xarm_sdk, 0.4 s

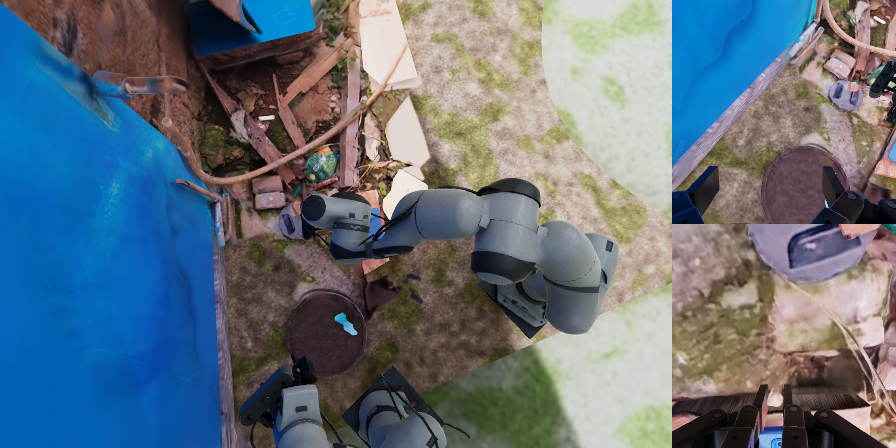R 529 -12 103, -14 -19 -97, 79 -61 0, 17. L 343 363 502, 47 -2 -88, 2 -100 3, 88. Camera 415 130 1429, 10 -9 -99, -67 -74 0
right.set_servo_cartesian([529.1, -12.5, 103.0, 179.8, 13.4, 52.5])
right.set_gripper_position(161)
left.set_servo_cartesian([343.2, 362.6, 501.6, 178.1, -28.0, 2.0])
left.set_gripper_position(850)

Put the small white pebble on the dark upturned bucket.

right.set_servo_cartesian([480.1, 22.5, 112.4, 179.6, 11.4, 48.2])
right.set_gripper_position(1)
